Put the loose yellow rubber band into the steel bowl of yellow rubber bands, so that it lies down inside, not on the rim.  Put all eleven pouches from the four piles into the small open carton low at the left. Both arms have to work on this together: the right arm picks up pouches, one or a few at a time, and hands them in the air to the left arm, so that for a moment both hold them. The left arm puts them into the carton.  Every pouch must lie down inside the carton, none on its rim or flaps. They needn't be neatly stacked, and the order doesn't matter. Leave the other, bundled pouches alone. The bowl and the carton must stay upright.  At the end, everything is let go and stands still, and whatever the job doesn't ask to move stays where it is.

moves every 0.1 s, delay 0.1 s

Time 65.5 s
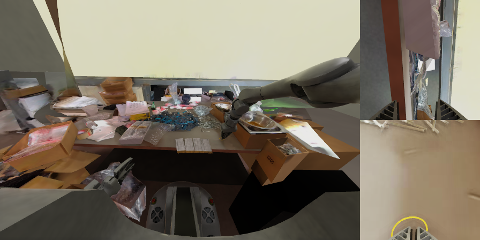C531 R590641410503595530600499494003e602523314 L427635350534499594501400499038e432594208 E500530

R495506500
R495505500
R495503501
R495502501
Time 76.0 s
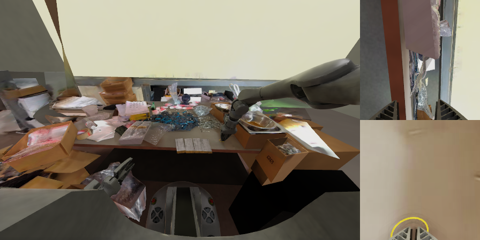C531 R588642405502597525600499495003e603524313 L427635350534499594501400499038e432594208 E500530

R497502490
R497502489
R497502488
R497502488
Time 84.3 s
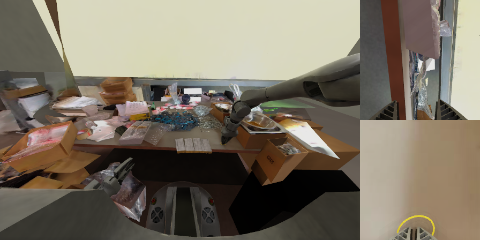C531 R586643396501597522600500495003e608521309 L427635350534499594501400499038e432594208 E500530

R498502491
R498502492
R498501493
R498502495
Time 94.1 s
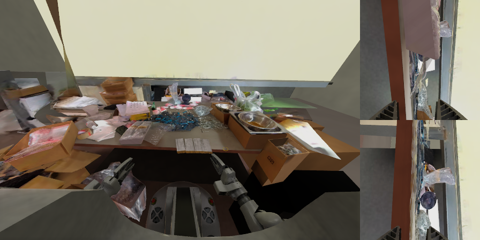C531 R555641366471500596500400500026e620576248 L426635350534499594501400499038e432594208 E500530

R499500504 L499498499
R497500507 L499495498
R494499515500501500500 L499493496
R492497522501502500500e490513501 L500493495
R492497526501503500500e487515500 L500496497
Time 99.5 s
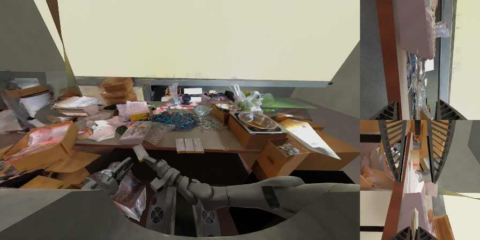C531 R441632355416500554500400499004e584594275 L426633349534499594501400499039e429591205 E500530

R493498501
R495500501
R494501501499499500500
R492500501
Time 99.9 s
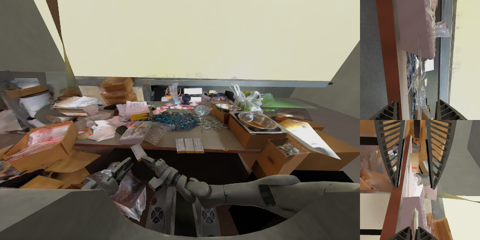C531 R439632355415500553500400499004e582594276 L426633349534499594501400499039e429591205 E500530

R492500501499498500500
R494500501
R498500501
hold
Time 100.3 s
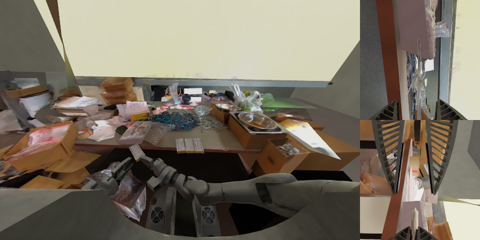C531 R437632355415500552500400500004e581594277 L426633349534499594501400499039e429591205 E500530

hold
hold
L502500506499500500487
L504500511499500500487
L508497522501500500493
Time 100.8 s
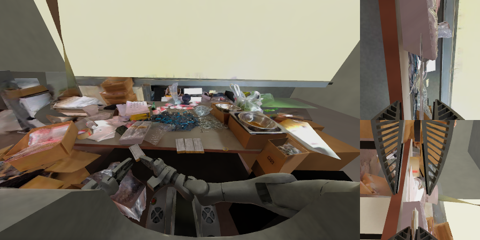C531 R437632355414500552500400500004e581594277 L426634350533501594501400500025e429592207 E500530

L511497530
L511499533
L511500534
L508500526
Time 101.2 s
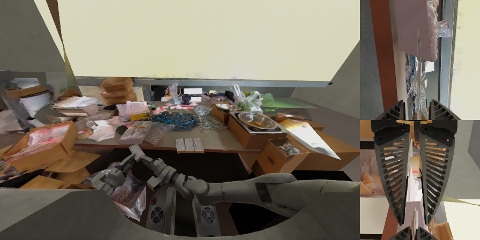C531 R437632355414500552500400500004e581594277 L431632363533499594500400499025e431596213 E500530

L506500519
L503501510499500500480
L502501504499500500480
L501499502500500500494
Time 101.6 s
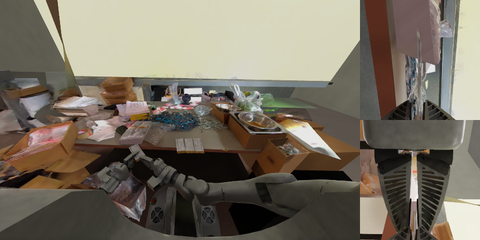C531 R437632355414500552500400500004e581594277 L432633366533499594500400499005e431597217 E500530

hold
hold
hold
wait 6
R500500500500500500524
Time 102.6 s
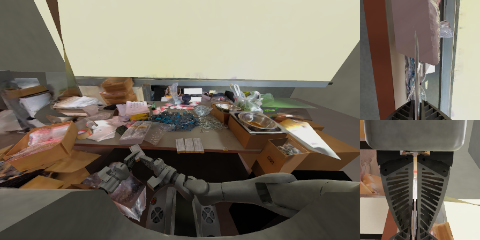C531 R437632355414500552500400500009e581594277 L432632367533499594500400499005e432597217 E500530

R500500500500500500524
R500500500500500500513
hold
hold
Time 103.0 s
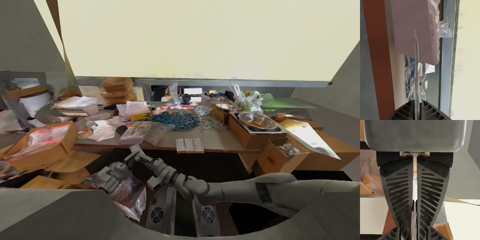C531 R438632355414500552500400500026e582594277 L432633367533500594501400500005e432597216 E500530

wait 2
R505501498 L496501496498499501500
R510501494 L492501493497498502500
R522502490500501500500 L485500487494497503500
R532503487500502500500 L480500482491496505500
R528504489 L484499485493497504500
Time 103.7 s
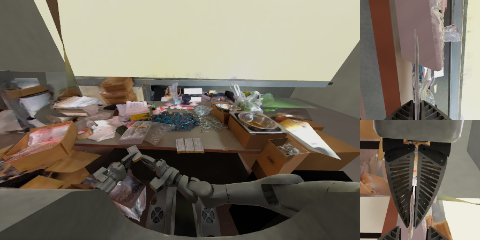C531 R446632351415500553501400500026e588593274 L425633362529511595507401509005e435596211 E500530

R529505495500504500500 L485500484493496504500
R534504499500506500500 L480501481491495505500
R538506500500507499500 L477500479491495505500
R539505503500508499500 L477500479491496505500
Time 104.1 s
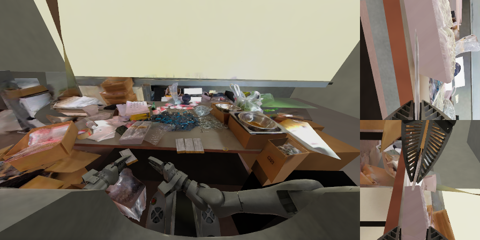C531 R459633351419500559500400500026e596591269 L417633355521524595513403522005e437593205 E500530

R539505506500509500500 L478500479490496506500
R539504508500509500500e515494491 L478500479490495506500e498487480
R524504505500505500500e509495497 L486499487494496503500e496489485
R523503505500505500500 L484502487494496504500
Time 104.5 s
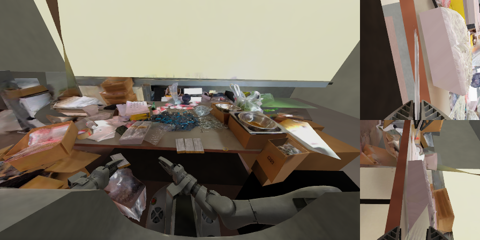C531 R471634352425499567501400500026e602590264 L410634349514537592518408534005e437589199 E500530

R532503508500508500500 L479502483492496505500
R539505508500509499500 L474501480491495506500
R524504505500505500500 L484500488494497504500
R524504505499506500500 L485500489494497503500
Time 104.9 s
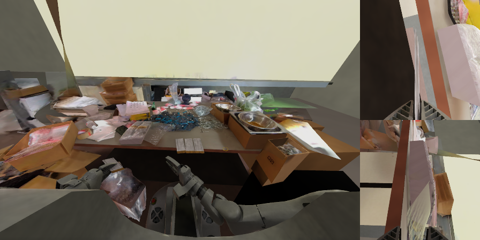C531 R482635355432499573500400500026e605588260 L403635343507547588522413545005e437587195 E500530

R532504507499508500500 L478503484492495505500
R539505507500509500500 L474503481491494506500
R524504505500505500500 L484501488495497503500e493491491
R524504504500505499500 L485502488494497503500e491491492
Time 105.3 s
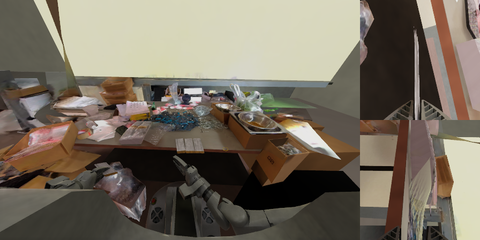C531 R494637357438500579500400500026e608587257 L395637337499556583525420555005e436585193 E500530

R532502507500508500500 L479505483491495505500
R539505507500509500500 L476505481491495506500
R523504504499505500500e505497496 L485502489495497504500
R524504504499506500500 L485503489494497504500
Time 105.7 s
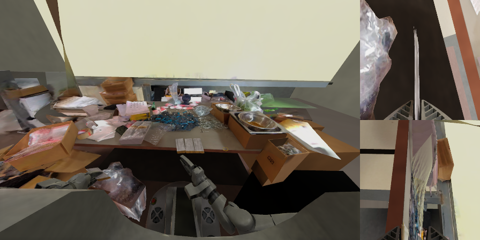C531 R504638359445500584500400500026e610586254 L389638331492564577527427563005e434583191 E500530

R531503506500508500500 L478507483492495505500
R538505507500509499500 L474508480491495506500
R524503504500505499500 L483504488494497504500e488491495
R524503504500505500500 L483505488494496504500e486490495
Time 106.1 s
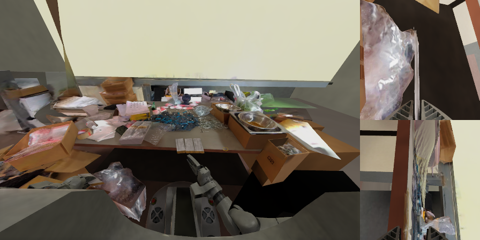C531 R515639361453500588500400500026e611585252 L381641325484570569528436572005e432582191 E500530

R532503506500507500500 L479509482491495505500
R538506506500509500500 L475510479490495506500
R525505504500506500500 L485505489494497504500
R523505503499505499500 L484506488494497504500e486492498
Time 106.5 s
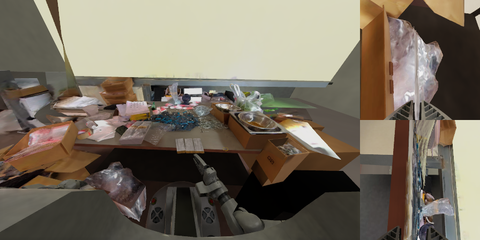C531 R527640363462500593501400500026e612584248 L373645318474577559527448581005e427579190 E500530

R529504505500506499500e501500486 L478509484492496506500e482490499
R530503505500507500500e499502484 L475510480490495506500
R515509497498504500500 L486507488494497503500
R508506498 L488505492496497503500
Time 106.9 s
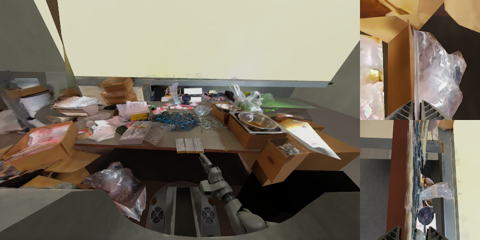C531 R536640365468500595500400500026e612584245 L366648312466580549527458587005e422577190 E500530

R509502501 L487506491495497503500e485491500
R508501502500502500500e498502491 L488506492496497502500e482488499
R506501502e496504489 L489505490496498502500
R503506497 L491505491496498502500
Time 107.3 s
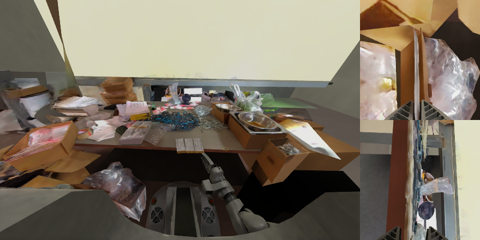C531 R538640366470499595500400499026e612585244 L363650310463582544526463589005e419575190 E500530

R503505498 L492504493497498502500
R502502500 L494503495
R502501501 L495503495498499501500e486487498
Re496503492 L494504494498498501500e480482498
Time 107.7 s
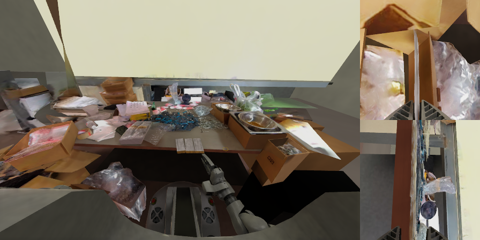C531 R539641365470500595500400500026e612585242 L360651309460582542525466591005e415572190 E500530

Re495504490 L494504493497498501500
R499506495 L495504494
L496502496e493493500
L499502498
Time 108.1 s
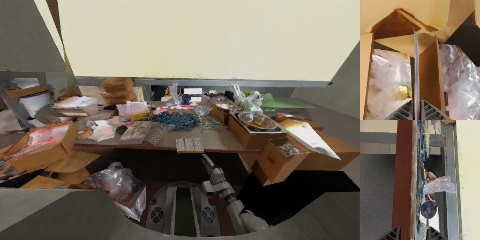C531 R539641365470500595500400500026e611585240 L359651307459582539525469592005e409567190 E500530

hold
hold
hold
hold
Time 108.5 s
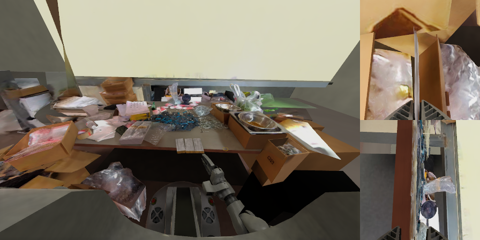C531 R539641365470500595500400500026e611586239 L359652307459583539524469592005e409567190 E500530

hold
hold
hold
R499500505 L499505501
R498500509 L499509502
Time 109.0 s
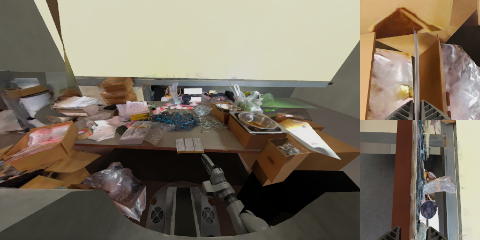C531 R539641365470500595500400500026e611586240 L358652306459583539524469592005e409567191 E500530

R496499518 L499520505
R494498524 L497527509e492505512
R493496527 L498532511e492507515
R493496527 L497532511
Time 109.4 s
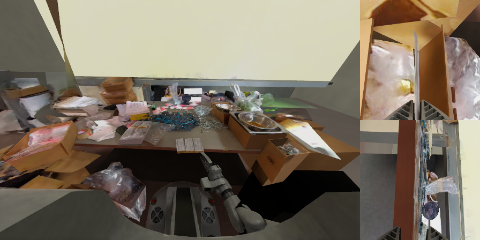C531 R537642374470500595500400500026e608588243 L359665309460583538524469592005e407570194 E500530

R496496518 L498519508
R498496512 L499518510
R498498511 L501527512
R499498508 L501519510
